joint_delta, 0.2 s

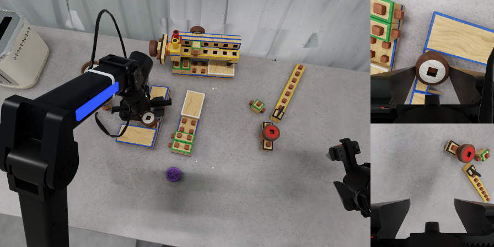R joints -26 74 46 -38 -11 45, 273 -350 182, 42 1 -91, 85 36 39, 70. L joints -13 129 96 -53 8 -21, 413 134 77, -3 -14 -99, -15 98 -14, 51. Camera 134 1 757, 37 3 -93, 8 -100 0

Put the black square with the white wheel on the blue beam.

R500500500500500500499 L499510498514512507459
